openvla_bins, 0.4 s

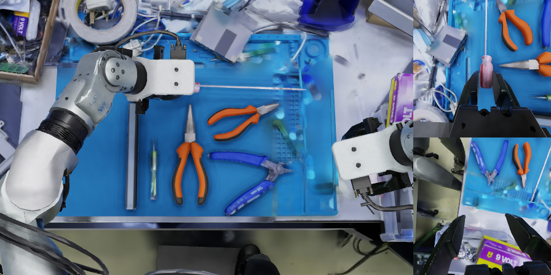R 214 38 746, -35 25 90, -20 -96 19, 67. L -46 -84 838, 56 3 83, -4 100 -1, 19. Camera 847, 2 -19 -98

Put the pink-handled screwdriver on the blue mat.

128 128 128 128 128 128 212 127 128 128 128 128 128 0
